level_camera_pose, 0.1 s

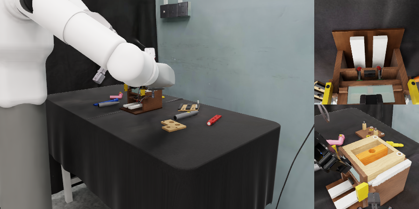R -45 231 1151, -16 31 94, 99 1 16, 0. L -116 237 1226, 37 87 34, -68 0 74, 16. Camera 360, 0 26 97, 100 1 0
R489558538484531594599501516000 L471559557537587534432500574016

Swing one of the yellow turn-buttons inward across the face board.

R489558538484530594599501516000 L471561557537587534432500574000
